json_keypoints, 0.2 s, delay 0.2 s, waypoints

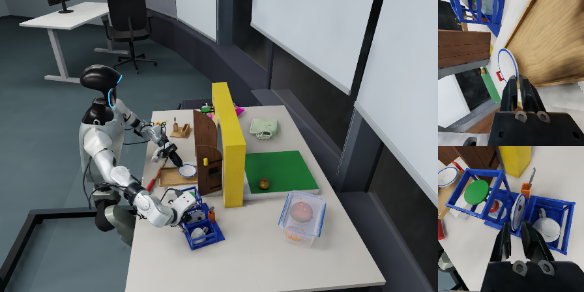R 319 -328 77, 47 57 -67, 59 -77 -24, 14. L 285 -32 76, 57 -50 -65, -49 43 -76, 5. Camera 367 -1108 909, 6 82 -57, 100 -8 0
{"right": {"points": [261.8, -396.3, 157.4, 308.7, -314.6, 81.2, 328.7, -340.6, 73.1]}, "left": {"points": [217.0, 28.4, 154.5, 279.3, -26.2, 66.8, 291.5, -37.0, 85.7]}}

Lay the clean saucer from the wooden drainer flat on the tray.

{"right": {"points": [262.3, -397.2, 156.8, 308.5, -314.5, 81.2, 328.7, -340.3, 72.9]}, "left": {"points": [218.8, 32.7, 141.1, 284.2, -23.2, 56.8, 293.6, -31.7, 72.2]}}
